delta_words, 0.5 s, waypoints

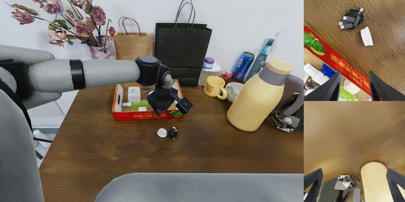R 400 290 187, 0 100 0, -86 0 50, 89. L 42 444 381, 1 100 -2, -65 -1 -76, 39. Base. Camera 554, 1 71 70, 100 -1 0

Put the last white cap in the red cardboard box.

R right 0 L left 1 down 24 near 45 tipaway 1 ccw 21 tipleft 1 open 2 B500500500
